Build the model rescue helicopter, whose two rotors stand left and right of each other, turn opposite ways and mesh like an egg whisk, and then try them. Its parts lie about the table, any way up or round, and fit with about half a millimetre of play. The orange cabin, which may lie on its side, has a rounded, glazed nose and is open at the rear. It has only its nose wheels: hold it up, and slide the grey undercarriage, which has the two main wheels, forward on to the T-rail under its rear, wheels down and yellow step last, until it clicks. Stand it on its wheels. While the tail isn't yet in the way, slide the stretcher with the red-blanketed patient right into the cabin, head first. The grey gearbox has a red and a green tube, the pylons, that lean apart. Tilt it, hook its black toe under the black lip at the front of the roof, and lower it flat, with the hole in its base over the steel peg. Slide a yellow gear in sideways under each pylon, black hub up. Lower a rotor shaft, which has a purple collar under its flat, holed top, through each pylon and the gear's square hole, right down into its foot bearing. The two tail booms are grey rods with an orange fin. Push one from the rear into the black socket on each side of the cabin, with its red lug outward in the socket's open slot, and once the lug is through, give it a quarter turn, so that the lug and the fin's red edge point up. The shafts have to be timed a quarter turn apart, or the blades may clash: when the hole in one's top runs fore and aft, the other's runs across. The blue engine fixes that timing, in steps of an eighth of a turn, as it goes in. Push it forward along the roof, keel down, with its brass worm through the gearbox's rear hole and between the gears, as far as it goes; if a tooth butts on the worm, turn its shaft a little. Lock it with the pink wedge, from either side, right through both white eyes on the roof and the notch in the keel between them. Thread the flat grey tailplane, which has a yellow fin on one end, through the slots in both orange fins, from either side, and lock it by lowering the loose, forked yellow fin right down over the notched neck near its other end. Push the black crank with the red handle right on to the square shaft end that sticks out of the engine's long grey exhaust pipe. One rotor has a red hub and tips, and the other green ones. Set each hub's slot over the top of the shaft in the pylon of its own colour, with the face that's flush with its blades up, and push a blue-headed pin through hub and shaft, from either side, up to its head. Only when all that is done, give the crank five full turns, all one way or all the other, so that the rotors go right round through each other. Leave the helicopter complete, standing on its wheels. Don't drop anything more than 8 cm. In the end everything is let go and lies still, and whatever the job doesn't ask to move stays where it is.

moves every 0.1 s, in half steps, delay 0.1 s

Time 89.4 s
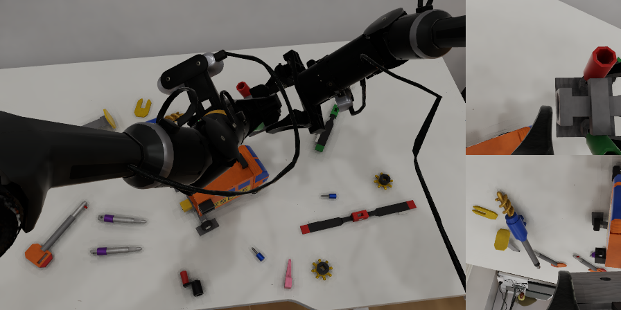C559 R512646356428570495522517404058 L502628348520565574587454516073

L512508497
L512508497
L510506497
L506504497
L504502498
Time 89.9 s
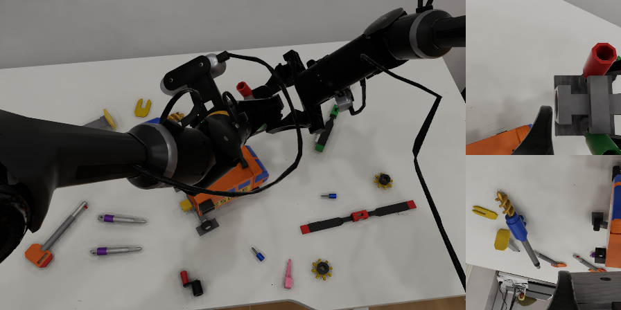C559 R512646356428570495522517404058 L504628348520565573587454516073

L504502498
hold
hold
hold
hold
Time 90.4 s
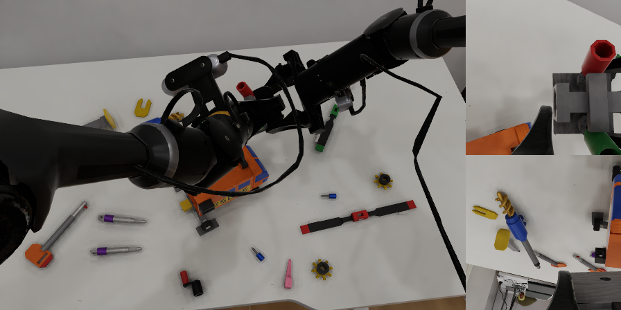C559 R512646356428570495522517404058 L504629348521565573587454516073

L501512512
L503520524
L501522526
L499518526
L500514524
L502512522
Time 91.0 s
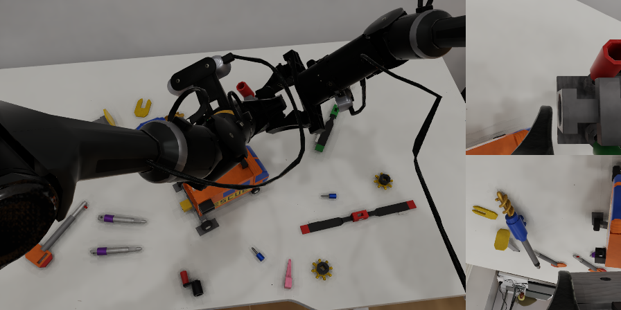C559 R512646356428570495522517404058 L505633352521566572587454517073

L500510520
L498506518
L498506518
L498506518
L500508518
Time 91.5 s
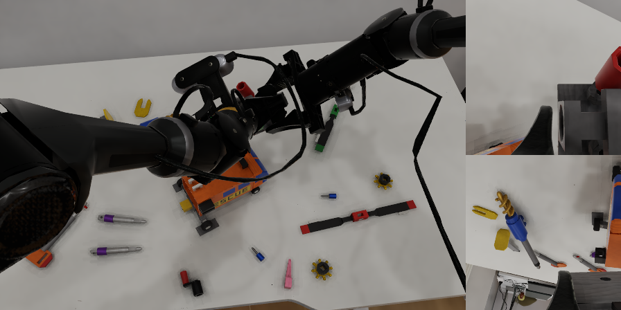C559 R512646356428570495522517404058 L506635354521566572587454517073

L499504514
L497500510
L493498505
L493498505
L493498505
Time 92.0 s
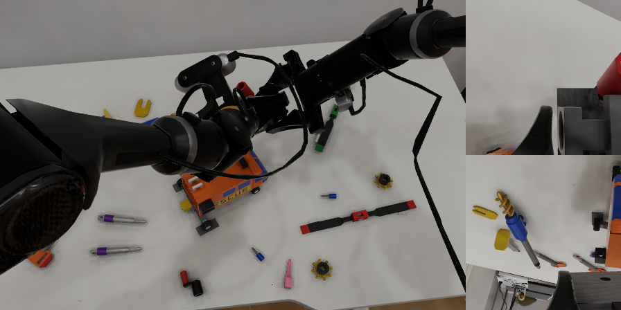C559 R512646356428570495522517404058 L507636355521566572587454517073

L493498505
L495498506
L498498504
hold
hold
hold
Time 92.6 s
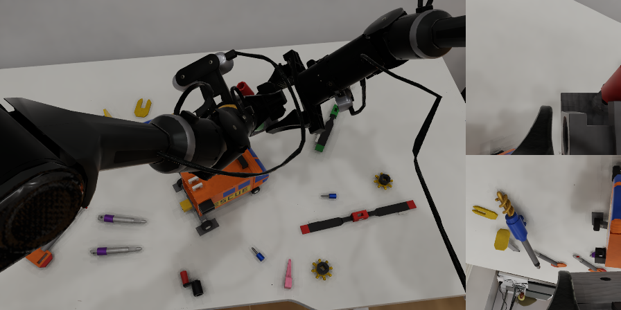C559 R512646356428570495522517404058 L506636356521566573587454517073

L500500500502500500473
L500500500502500500473
L500500500500498500486
L498500498500498500490
L498500498500498500490
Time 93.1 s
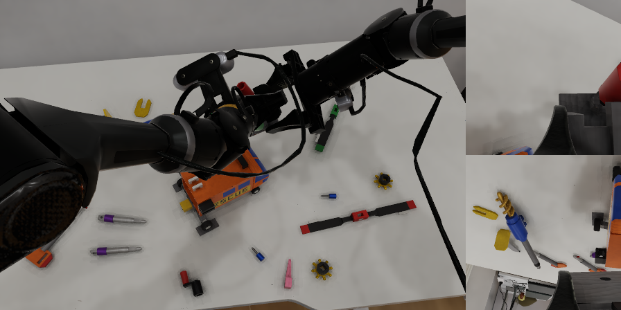C559 R512646356428570495522517404058 L506636356521565573587454516057

L500500498500500500490
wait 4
R500498500500500500514
R500498500500500500511
R500500500500500500506
hold
hold
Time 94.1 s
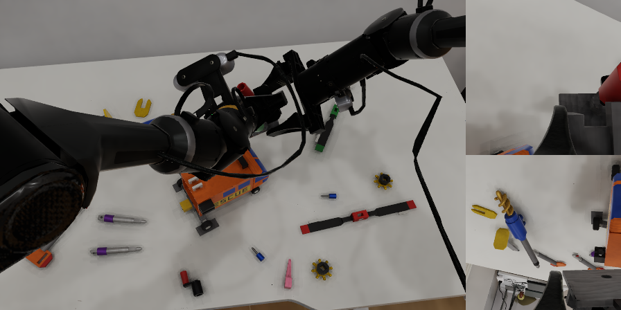C559 R512645356428569495523516404068 L506636356521565573587454516057

hold
R516488504
R532478505
R540468502
R548464503
R534476500
R520490498
R508498497
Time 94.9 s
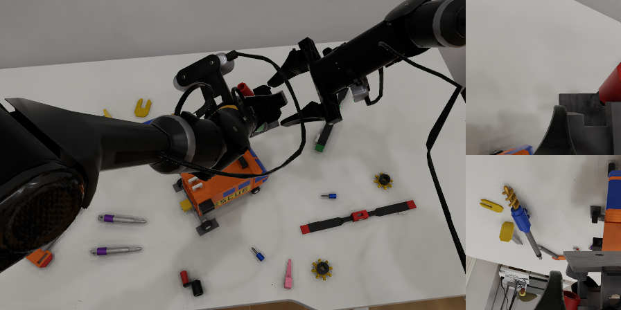C559 R518640357427569496522518404068 L506636356521565573587454516057

R507502495
R506502497
R506502497
R506500499
R504500498
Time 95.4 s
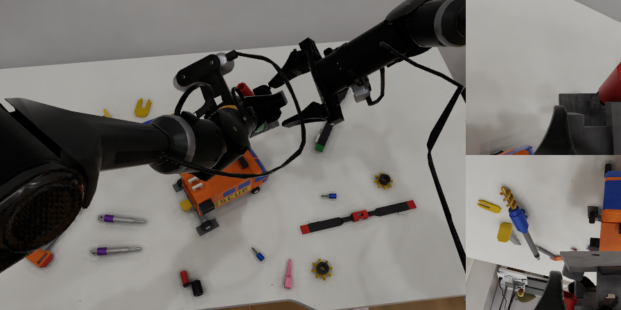C559 R518640356428569495523517404068 L506636356521565573587454516057

hold
hold
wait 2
L476482498
L454466493
L462438480495510493490
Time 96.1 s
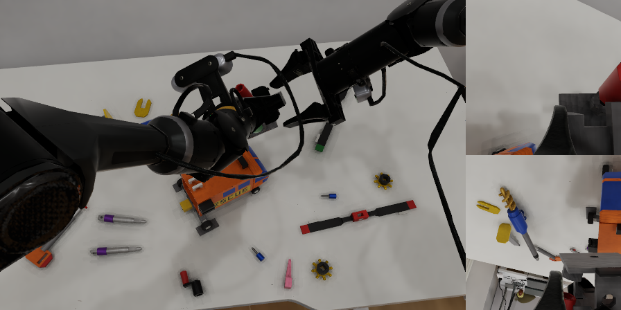C559 R519640356428569495523517404068 L503635354520566572588455517057

L483416468492520485490
L523428454486530480490
L556448446482536480490
L553476453483532488490
L552494445479532494490
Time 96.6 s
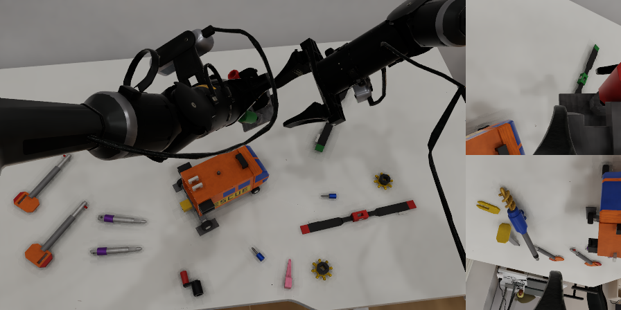C559 R519640356428569495523517404068 L506623347539569561583445509057

L557498438474532495490
L547494451480526498490
L542502444474524503490
L537512437469524511490
L521526434463520522490
